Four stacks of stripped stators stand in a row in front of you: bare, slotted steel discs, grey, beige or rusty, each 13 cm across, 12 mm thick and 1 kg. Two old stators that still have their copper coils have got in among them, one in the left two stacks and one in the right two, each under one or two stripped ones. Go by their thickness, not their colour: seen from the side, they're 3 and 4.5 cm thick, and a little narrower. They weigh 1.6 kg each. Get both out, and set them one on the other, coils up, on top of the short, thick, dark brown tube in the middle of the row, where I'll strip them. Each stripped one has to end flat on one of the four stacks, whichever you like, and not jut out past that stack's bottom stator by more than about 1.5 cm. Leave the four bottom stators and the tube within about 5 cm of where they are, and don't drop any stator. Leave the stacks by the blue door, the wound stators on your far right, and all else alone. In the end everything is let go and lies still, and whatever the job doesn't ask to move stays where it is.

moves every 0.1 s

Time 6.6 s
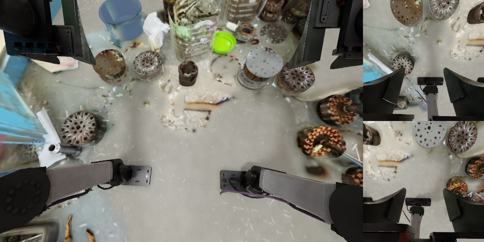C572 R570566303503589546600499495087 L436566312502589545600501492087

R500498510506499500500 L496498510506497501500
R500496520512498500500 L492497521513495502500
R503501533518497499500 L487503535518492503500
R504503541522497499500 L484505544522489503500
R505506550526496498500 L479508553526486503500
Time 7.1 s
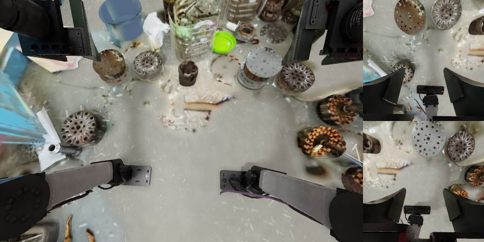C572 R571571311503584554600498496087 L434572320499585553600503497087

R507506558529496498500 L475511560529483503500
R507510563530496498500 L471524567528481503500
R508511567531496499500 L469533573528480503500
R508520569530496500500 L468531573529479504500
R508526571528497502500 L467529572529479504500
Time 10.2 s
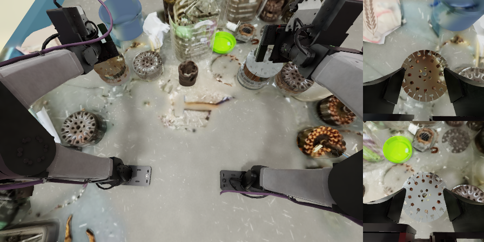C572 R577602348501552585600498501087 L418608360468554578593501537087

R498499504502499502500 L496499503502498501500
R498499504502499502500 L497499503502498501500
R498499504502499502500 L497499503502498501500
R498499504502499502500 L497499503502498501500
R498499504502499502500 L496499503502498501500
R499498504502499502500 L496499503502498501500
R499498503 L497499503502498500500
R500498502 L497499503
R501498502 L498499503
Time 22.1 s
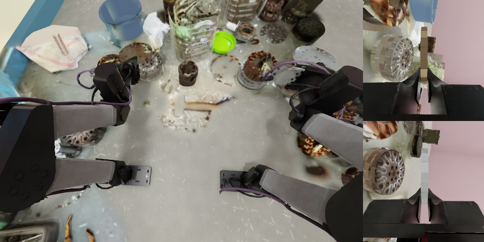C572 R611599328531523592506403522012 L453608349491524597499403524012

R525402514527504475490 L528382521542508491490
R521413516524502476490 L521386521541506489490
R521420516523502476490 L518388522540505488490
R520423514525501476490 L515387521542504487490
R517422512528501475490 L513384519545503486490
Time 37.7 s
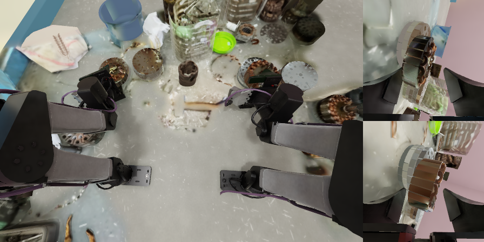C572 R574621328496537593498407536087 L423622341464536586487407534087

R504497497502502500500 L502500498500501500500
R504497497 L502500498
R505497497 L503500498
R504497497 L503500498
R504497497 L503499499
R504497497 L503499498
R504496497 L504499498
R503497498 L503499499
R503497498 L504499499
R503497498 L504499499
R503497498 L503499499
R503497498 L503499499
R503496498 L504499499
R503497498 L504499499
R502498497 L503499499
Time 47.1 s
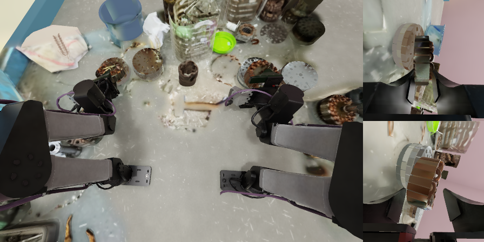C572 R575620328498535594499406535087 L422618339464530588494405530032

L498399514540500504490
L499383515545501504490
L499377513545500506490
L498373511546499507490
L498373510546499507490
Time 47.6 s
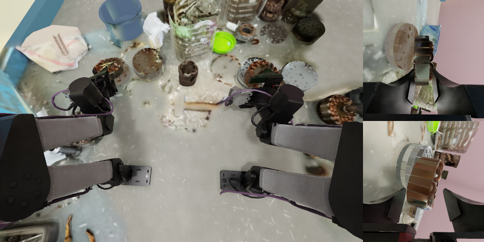C572 R575620328498535594499406535087 L422612339463527589494404526032

L496378508545498507490
L501388509543500506490
L506395510541501506490
L519399512539505505490
L529399514539508504490
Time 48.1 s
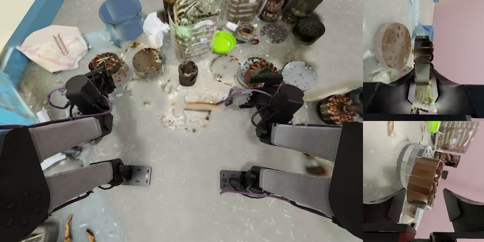C572 R575620328498535594499406535087 L424607339463524590495403523032

L542401518539513503490
L550402521539515502490
L557404522539517500490
L562408522538519498490
L566408519538520496490
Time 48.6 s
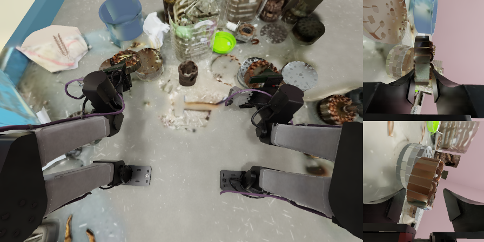C572 R575620328498535594499406535087 L445607342482524595500403525032

L570411516537520494490
L572413511536521493490
L574414508536522491490
L572413505536521489490
L569411503536520487490
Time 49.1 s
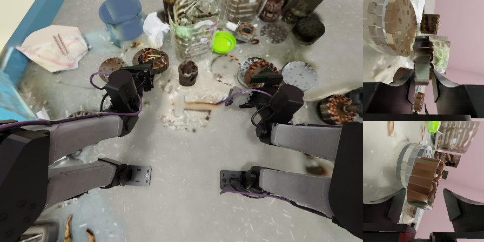C572 R575621328498535594499406535087 L471607340507525597507403524032

L564409501536519486490
L561406501536518484490
L552408504535515483490
L546411506533512483490
L542416510530510483490
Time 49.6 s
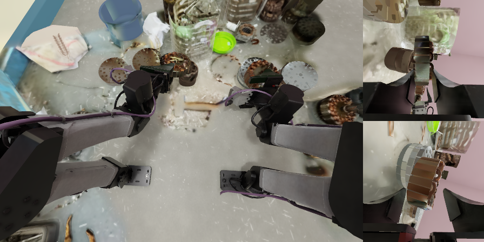C572 R575621328498535594499406535087 L489607337525525593510403523032

L540420514526509482490
L540420518524508482490
L539420521522508481490
L535415520524507479490
L531411520526506478490
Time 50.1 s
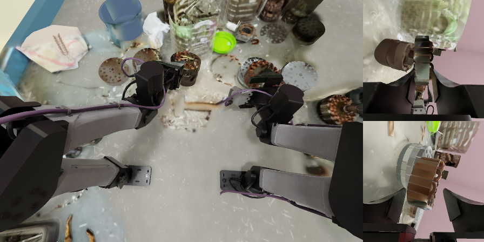C572 R575621328498535594499406535087 L498606339530531590514405528032

L525413517528504478490
L522414515528504478490
L519416513529504478490
L518417513529504478490
L517416513529503478490
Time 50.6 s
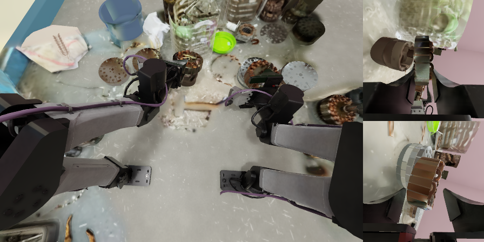C572 R575621328498535594499406535087 L500606340531532590514405529032

L517414513529503478490
L517413513530503478490
L518412513530503477490
L518412513530504477490
L518412513530504477490
L520409512532505476490
L522405510533506474490
L520410510533506475490
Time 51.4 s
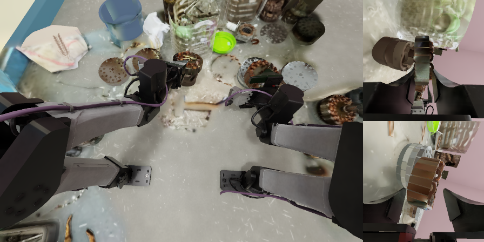C572 R575621328498535594499406535087 L500607340531533589514405530032

L517414509533505475490
L516428509529505478490
L515442509525504481490
L512468505517504486490
L510494501510504492490
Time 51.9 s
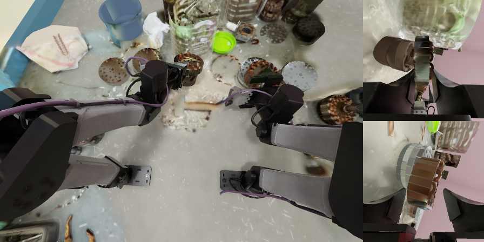C572 R575621328498535594499406535087 L501609340532533589514406530032

L507503499506503494490
L504512496503503497490
L502507496503502497490
L501502497504501497490
L501502497504501497490
L502503497504502497490
L502503497504502497490
L502503497504502497490
L503503497504502497490
L503503496504502497490
L502502497504502497490
L502502497504502497490
R500499500500499500460 L502517493498504500520
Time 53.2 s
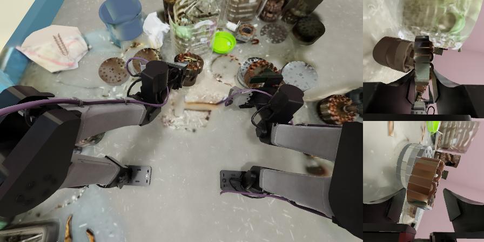C572 R575621328498535594499406535080 L501609340532532589513405530032

R501498501500499500460 L503532489491506502520
R502485503506499500460 L499547483485506505518
R503470506512499498460 L496563477478506508500
R503450507521499497460 L494568474473506511500
R503430508531500495460 L492568472469505512500
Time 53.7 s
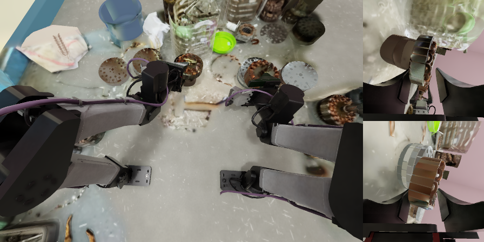C572 R575621328497535594500406535058 L501613339532538586514408536052

R503419507535500494490 L492560472466505514500
R503410508538500493460 L491560469461505516500
R503413508535499493460 L491557469463505515500
R503417508533499492460 L490554468467504513500
R502419507531499492460 L487556461470504513500
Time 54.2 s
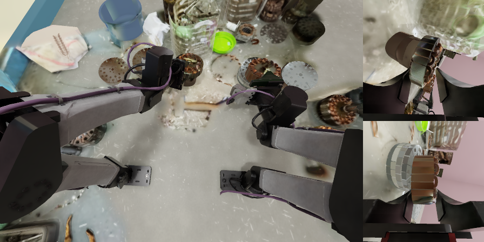C572 R575615328498527596502404527045 L501613340530556578519417552052

R503418507532499492460 L485558454470505514500
R502412507533499491460 L479566442469505516500
R502406508535499491460 L477566436470505516500
R502406508535499490490 L473566434470505517500
R502407509536499490490 L471572432470505518500
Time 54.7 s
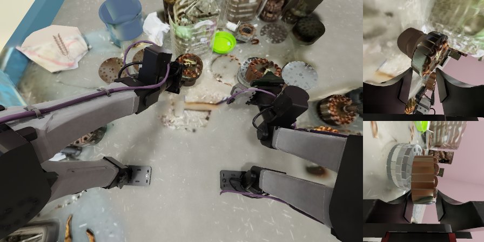C572 R575615327498527596504404527045 L499613334528563572520422560051

R502407510536499489490 L468577430469505520500
R502407510536499489490 L466584427467504522500
R502407510536499489490 L469572433468504521500
R502407510536499489490 L471557440471504520500
R502407510536499489490 L467550448473502519500
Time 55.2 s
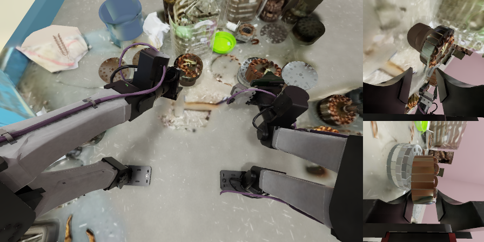C572 R575615327498527596504404527045 L496611326527568568522426564051

R502407510536499489490 L464547455475500518500
R502408510536499489490 L454548465475496517500
R502410510535499489490 L444550471474493517500
R503412511535499489490 L430550477474488516500
R503412511535499489490 L427550478473486514500
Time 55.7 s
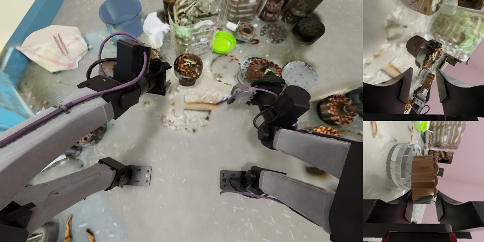C572 R575614327498527596504404527045 L483605329518568571513426566051

R503412512536499489490 L426538483478484511500
R503412512536499489490 L428527489482484508500
R503412512536499489490 L433518491486484506500
R503412512536499489490 L438516493488485505500
R502412512536499489490 L453519491488489505500
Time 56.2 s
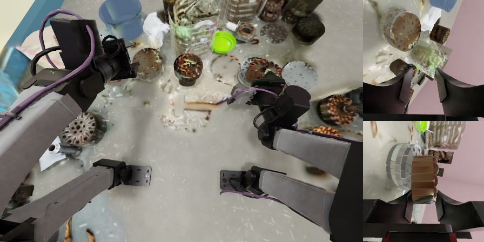C572 R575614327498527596504404527045 L456588338498557582492418557051

R503412512536499489490 L465523492489492504500
R502412512536499489490 L481537488485497505500
R502412512536499489490 L490548486482499505500
R503412511536499489490 L495558485478501505500
R502412512536499489490 L496561485477501505500
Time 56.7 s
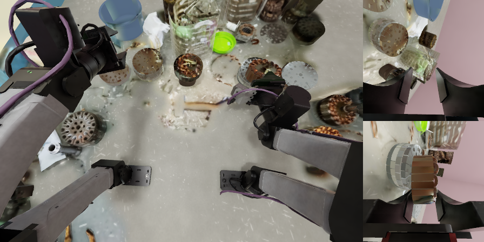C572 R575614327497527596504404527045 L450580340493550586488414549051

R502412512536499489490 L496561485477501505500
R502412512535499489490 L496561485477501505500
R502412512535499489490 L496562484477501505500
R502412512536499489490 L496562484477501505500
R502412512536500489490 L496562484477501505500
R502412512536500489490 L496562484477501505500
R502412512536499489490 L496562484477501505500
R502412512536499489490 L496561484477501505500
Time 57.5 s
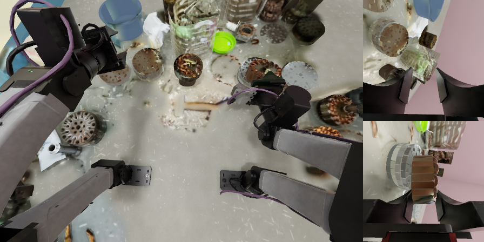C572 R575614327497527596504404528045 L450582340493551585488414550051

R502412512536499489490 L496558484478501505500
R502412512536499489490 L497549483481501504500
R502412512536499489490 L498540483484501503500
R502413512535500489490 L498538484485501503500
R502413512535500490490 L498538484485501503500
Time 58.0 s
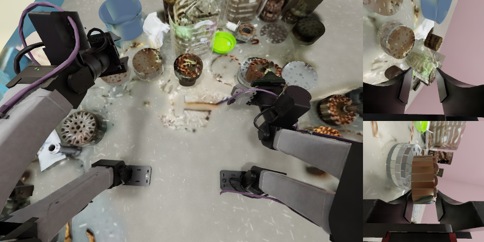C572 R575614327497528596503404528045 L449586340492555583490417555051

R502413511535500490490 L498538484485501502500
R502413511535500491490 L498538484485501502500
R502413511535500491490 L498538484485501502500
R502413512535500491490 L499538484485501502500
R502413512536500491490 L499538484485501502500
